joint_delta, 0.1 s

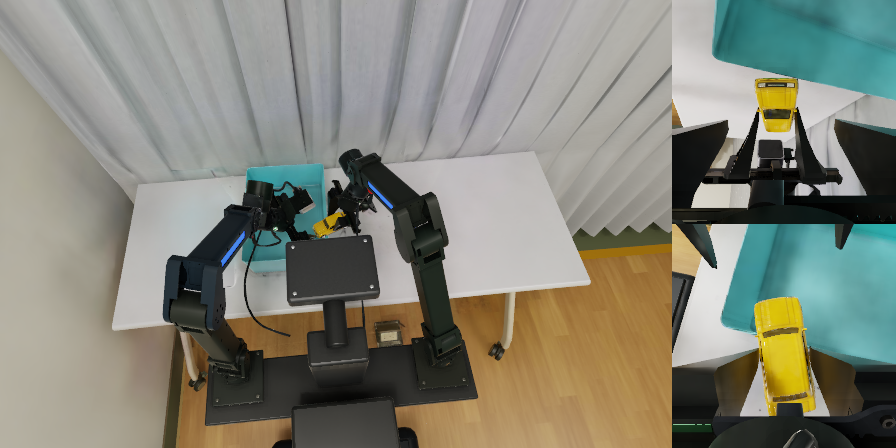R joints 20 126 99 -61 -31 97, 371 -12 156, -13 48 -87, 97 24 -2, 45. L joints -15 96 61 -26 34 45, 349 62 194, 26 -63 -73, 92 38 0, 84. Camera -170 3 1115, 49 -2 -87, -7 -100 -1

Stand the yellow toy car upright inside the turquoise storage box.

R500499503496485500455 L498504500497508502500
